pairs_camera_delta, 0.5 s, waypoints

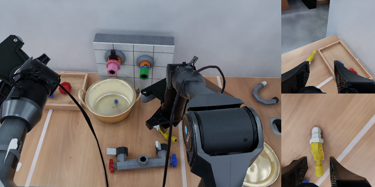R 84 96 756, -5 62 78, 83 -41 38, 37. L -315 -31 627, -58 -2 81, 56 -74 38, 42. Camera 702, 0 -64 -77

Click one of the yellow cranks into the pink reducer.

R: position x=-3 y=+6 z=-2 rotation rx=-2.7 ry=-1.6 rz=-6.7 grip=+1 | L: position x=-4 y=+2 z=+1 rotation rx=+0.1 ry=-0.9 rz=+0.0 grip=+1
